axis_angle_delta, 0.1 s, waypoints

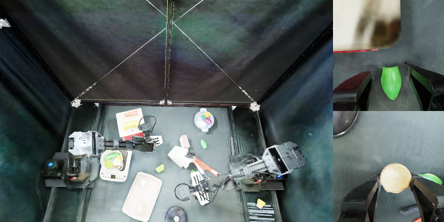R -98 -156 49, -5 23 -97, 96 26 1, 39. L 171 100 13, 43 10 -90, 27 -96 2, 44. Camera -168 14 1135, 44 -2 -90, 1 -100 2

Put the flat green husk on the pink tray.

right position: -0.2 0.4 0.6; rotation: 0.96 0.27 0.05 1.4; gripper: 3.6
left position: 0.1 0.2 -0.7; rotation: 0.52 0.70 0.49 0.8; gripper: 4.4
